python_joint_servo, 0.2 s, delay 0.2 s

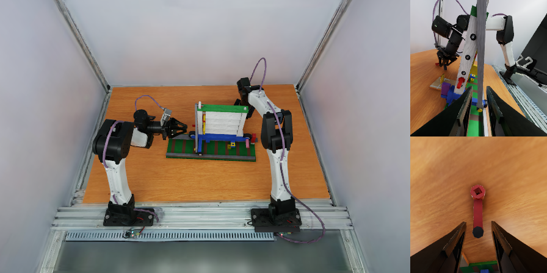R joints 12 137 117 -55 0 38, 516 -198 36, 24 5 -97, -43 -89 -15, 42. L joints -8 118 49 74 85 -22, 350 84 155, -6 -100 1, -95 6 31, 24. Camera -173 -9 944, 52 0 -85, 0 -100 0
right.servo_j([0.201, 2.394, 2.045, -0.960, 0.005, 0.666])
right.gripper.move(0.042)
left.servo_j([-0.143, 2.068, 0.860, 1.293, 1.483, -0.389])
left.gripper.move(0.024)

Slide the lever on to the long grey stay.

right.servo_j([0.209, 2.389, 2.001, -0.922, 0.024, 0.667])
left.gripper.move(0.023)
